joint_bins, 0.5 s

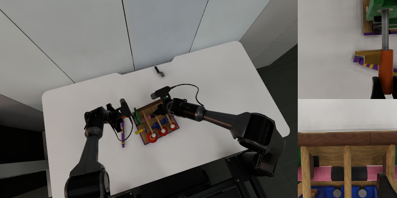R joints 36 127 -85 -14 42 45, 371 -27 122, 29 3 -96, 11 -99 0, 31. L joints -14 120 -76 -16 47 86, 393 205 102, 8 -25 -97, -99 -10 -5, 15. Camera 197 119 916, 29 -10 -95, -33 -94 0

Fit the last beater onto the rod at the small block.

128 129 127 128 128 128 80 128 128 128 128 128 128 0
